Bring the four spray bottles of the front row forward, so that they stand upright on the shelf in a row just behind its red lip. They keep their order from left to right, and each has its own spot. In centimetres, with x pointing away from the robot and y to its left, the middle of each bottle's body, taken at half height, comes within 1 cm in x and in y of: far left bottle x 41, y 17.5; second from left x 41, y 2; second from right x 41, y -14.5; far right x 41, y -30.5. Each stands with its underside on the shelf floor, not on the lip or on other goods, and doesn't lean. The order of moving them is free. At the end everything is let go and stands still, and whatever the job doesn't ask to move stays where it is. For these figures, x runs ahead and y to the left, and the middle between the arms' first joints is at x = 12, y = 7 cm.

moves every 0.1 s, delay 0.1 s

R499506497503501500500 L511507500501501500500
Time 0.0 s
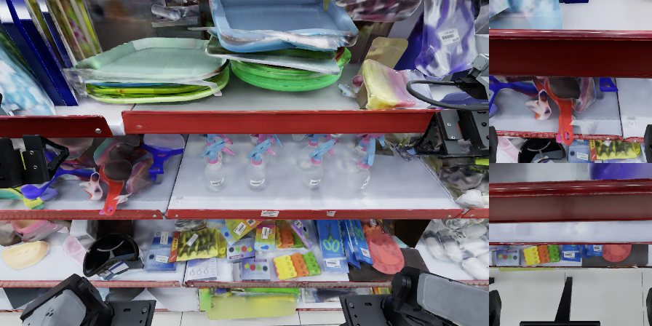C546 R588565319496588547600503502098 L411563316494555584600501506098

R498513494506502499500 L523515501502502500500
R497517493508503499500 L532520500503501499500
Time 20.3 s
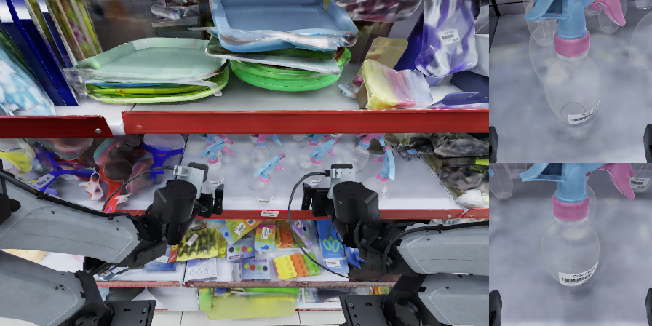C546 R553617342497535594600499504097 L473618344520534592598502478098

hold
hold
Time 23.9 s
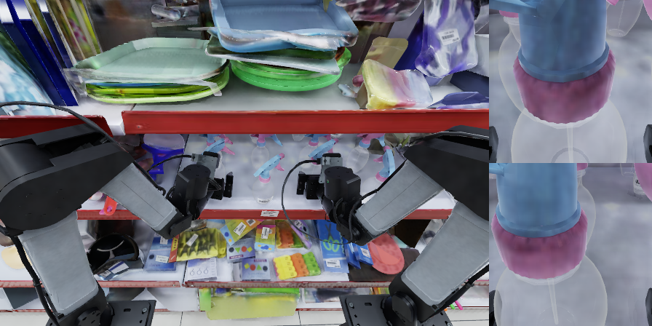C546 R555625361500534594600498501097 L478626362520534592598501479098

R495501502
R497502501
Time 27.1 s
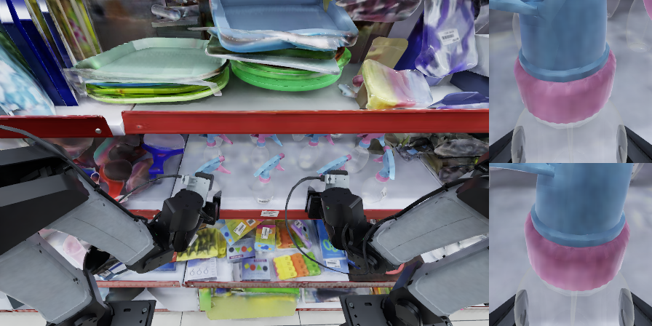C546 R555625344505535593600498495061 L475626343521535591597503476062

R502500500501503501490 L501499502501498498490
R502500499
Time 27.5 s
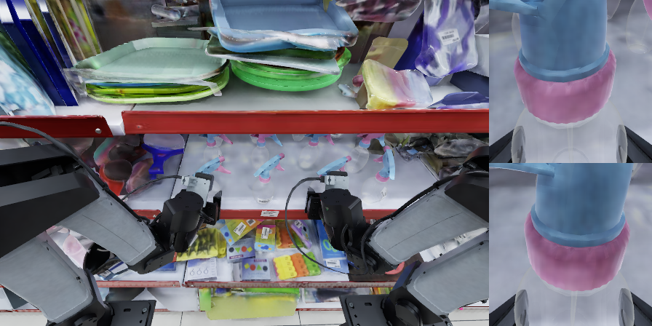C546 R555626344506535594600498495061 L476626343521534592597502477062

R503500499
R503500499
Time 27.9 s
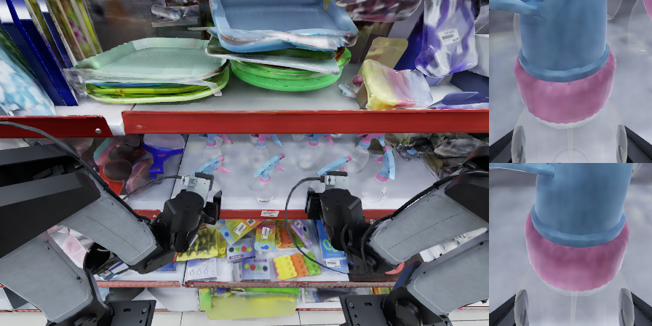C546 R555626344506535594600499495061 L475626343521534592597502478062

R502500499
R502500499
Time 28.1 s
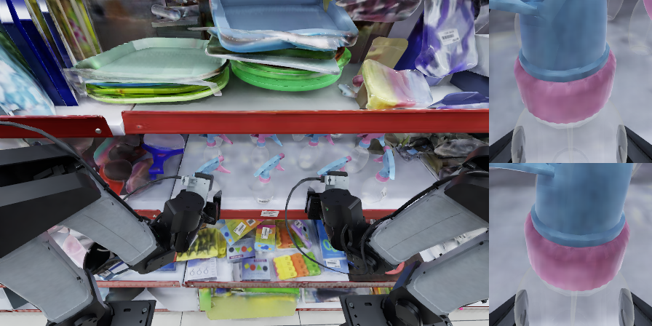C546 R555626344506535594600499494061 L475626343520534592598501478062

hold
hold
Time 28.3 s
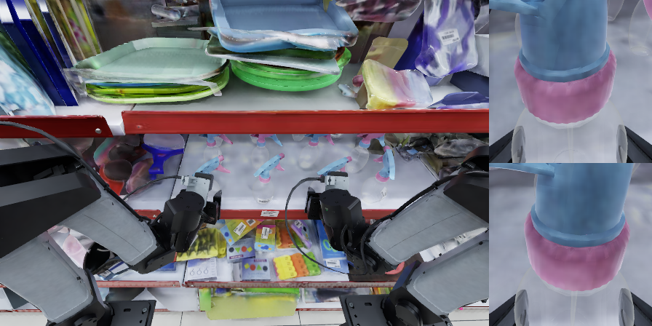C546 R555626344507535594600499493061 L475626344520534592598501478062

hold
hold
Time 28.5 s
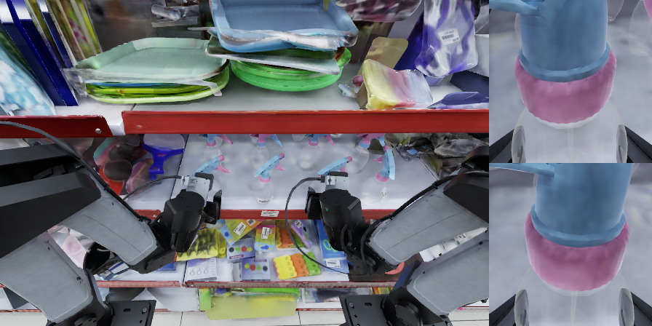C546 R555626344507535594600499493061 L475626344520534592598501478062

R501500500501501500537 L500500500500500500538
R501500500500500500537 L500500500500500500538
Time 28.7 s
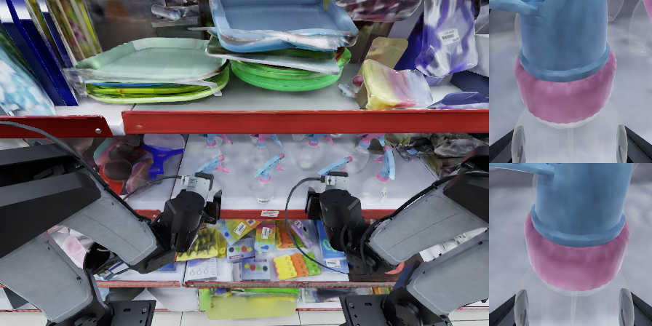C546 R555626344507535594600499493069 L475626344520534592598501478069

R501500500500500500521 L500500499500500500522
hold
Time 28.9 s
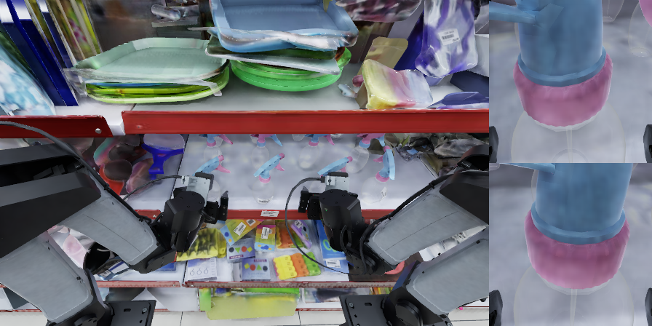C546 R556626344508534594600499492097 L476626344520533592598501478098

hold
hold
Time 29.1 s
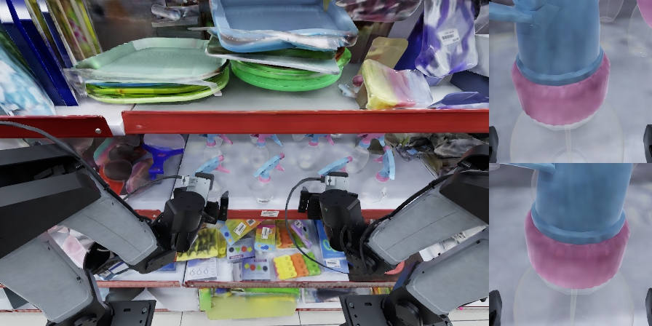C546 R556626344508534594600499492097 L476626344520533592598501478098

R499489488 L497491489
R497480477 L494482478
R496470473504501503500 L492473472
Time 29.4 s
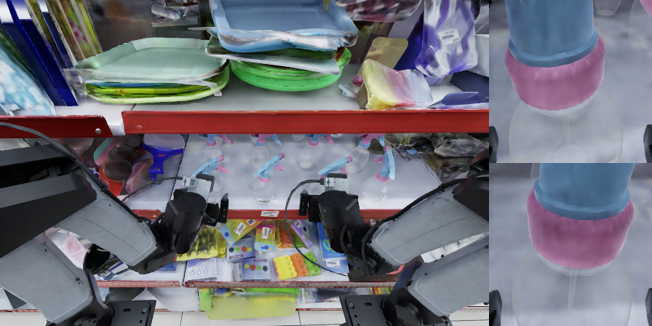C546 R555626342507538592600495494097 L476626341520536591597503477098

R500472475505503505500 L488476473502498497500
R503480478504504504500 L486486476501497499500
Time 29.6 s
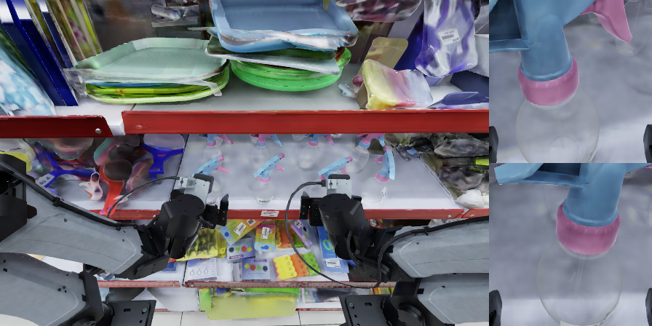C546 R554622337506537593600495496097 L476620337522535591597502476098

R502481484505504505500 L486491480501497499500
R501483488505504505500 L487493484501497499500
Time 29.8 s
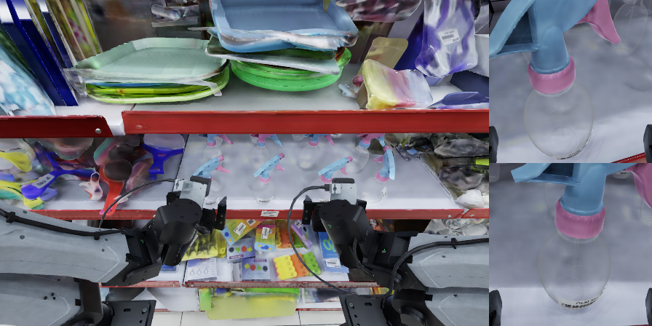C546 R554620332506537593600494496097 L476618333522534591597502476098

R500486490504504504500 L487497487
R500488492503504504500 L489499489
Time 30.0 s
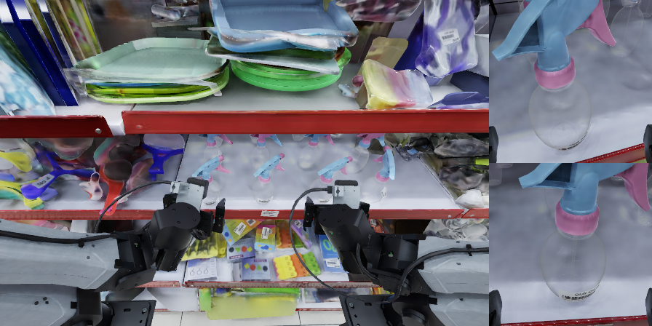C546 R554618330506536593600495496097 L475616330521534592597502477098

R500489493503503504500 L489500490
R500489494503503504500 L490501490
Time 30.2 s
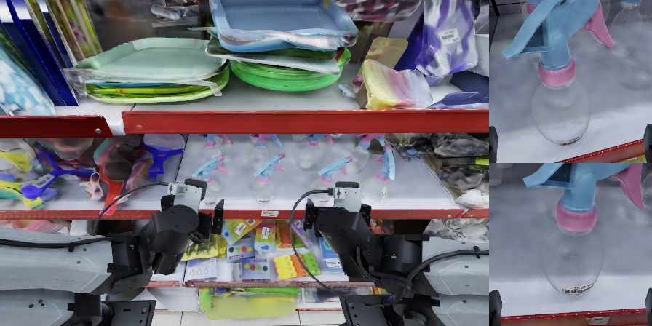C546 R554617328507536593600495495097 L474615329521533592597502477098

R500490496503503504500 L490501492
R500491496503503504500 L491502493
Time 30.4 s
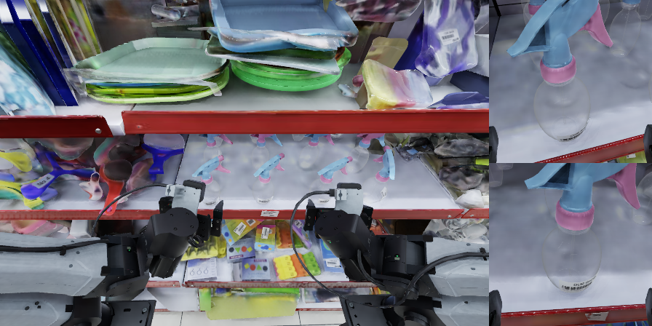C546 R554616327507536593600495495097 L474614327521533592597502477098

R500491495503502503500 L490503492
R500492497502502503500 L491504494
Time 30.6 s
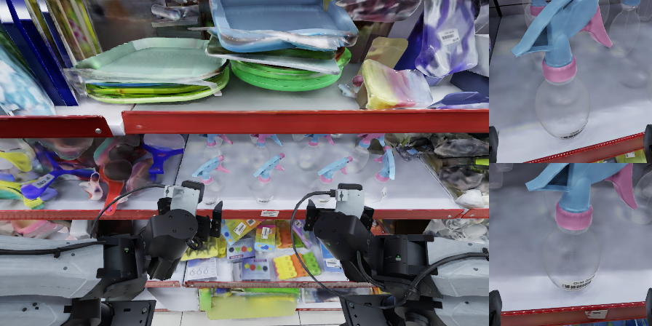C546 R554616326507535593600496494097 L474613327521533592597501477098

R500493499502502503500 L492504496
R500494500502502503500 L492506497
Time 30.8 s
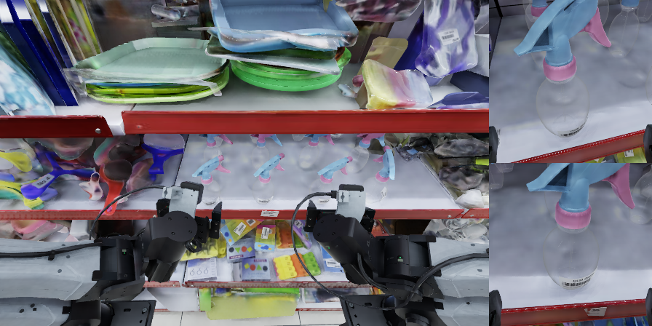C546 R554615326507535593600496494097 L473613326521533592597501478098

R500495500 L493506497
R500495501 L493506498
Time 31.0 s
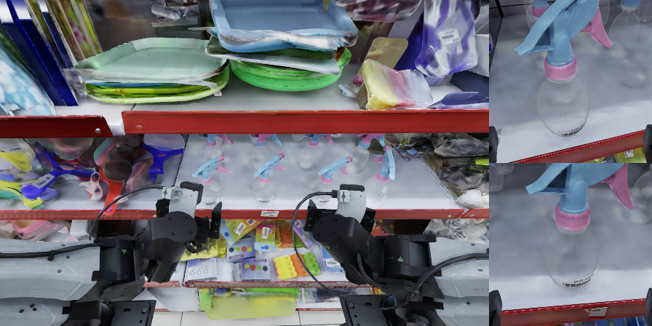C546 R554615326507535593600498493097 L473613326521533592598501478098

R500496501 L493506498
R500496501 L493507498
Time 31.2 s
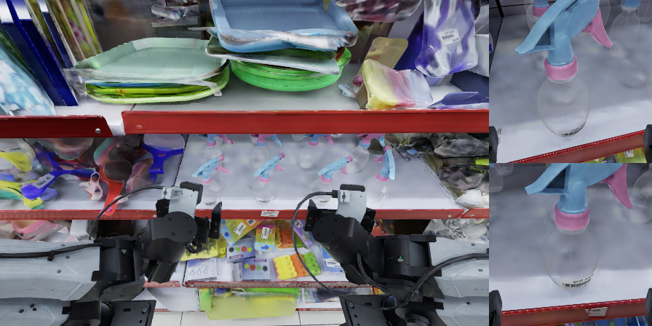C546 R554615326508535594600498493097 L473613326520533592598501478098

R500496501 L493506498
R500496501 L493506498
R500496501 L493506498
R500496501 L493506498
R500496501 L493506498
R500497500 L495505499
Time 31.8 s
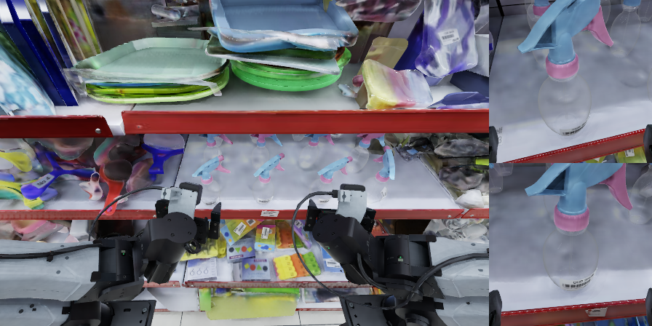C546 R554615326508534594600498493097 L473613325520533592598501478098

R500498500 L497503499
L498502500
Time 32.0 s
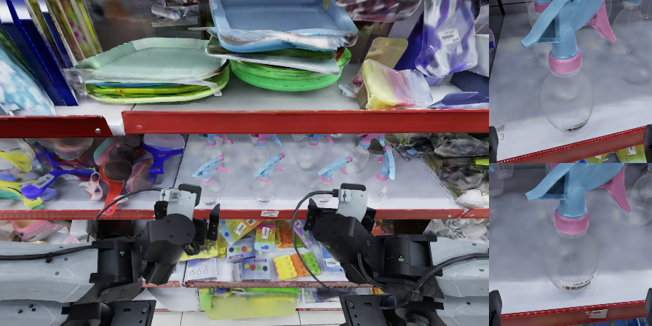C546 R554614326508534594600499492097 L472614325520533592598501478098

L498502500
L498502500
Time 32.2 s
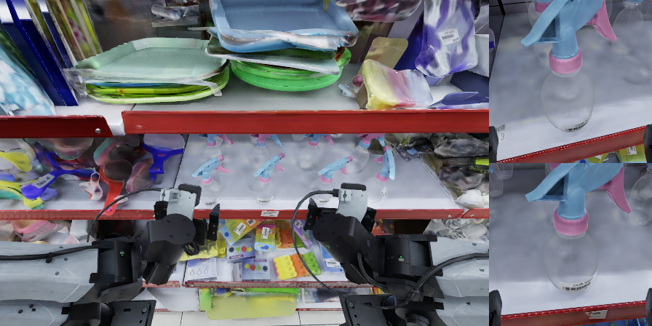C546 R554614326508534594600499492097 L472614325520533592598502478098

L498501500
hold
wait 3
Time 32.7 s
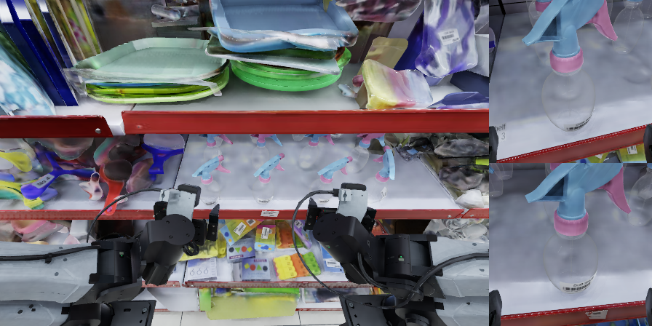C546 R554614326508534594600499492097 L472614325520533592598502478098

hold
hold
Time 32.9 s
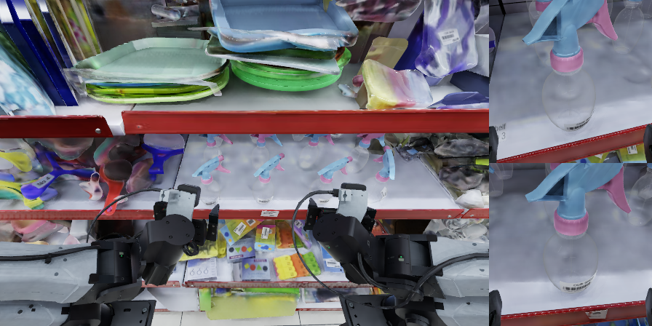C546 R554614326508534594600499492097 L472614325520533592598502478098

hold
hold
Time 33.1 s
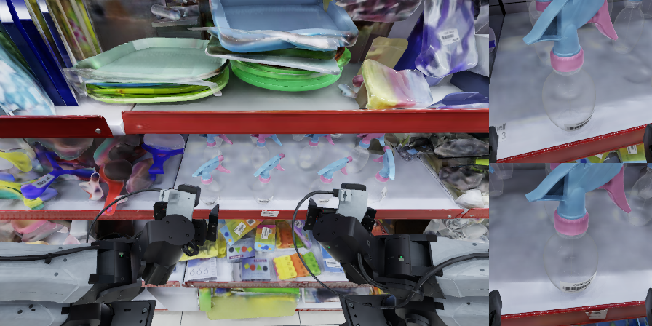C546 R554614326508534594600499492097 L472614325520533592598502478098

hold
hold
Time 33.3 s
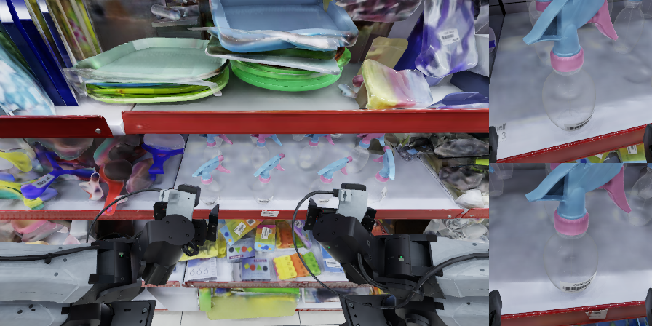C546 R554614326508534594600499492097 L472614325520533592598502478098

hold
hold
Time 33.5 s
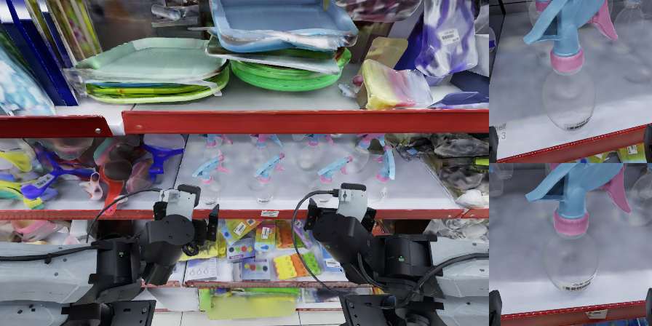C546 R554614326508534594600499492097 L472614325520533592598502478098

hold
hold
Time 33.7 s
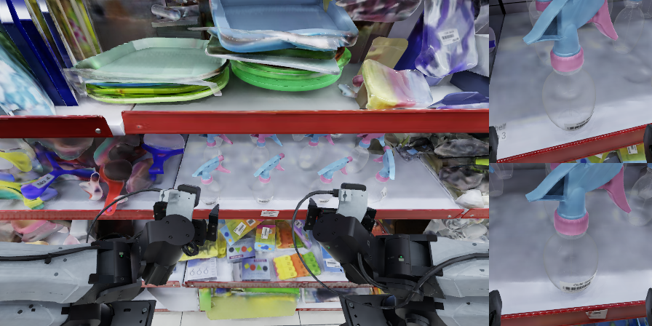C546 R554614326508534594600499492097 L472614325520533592598502478098

done
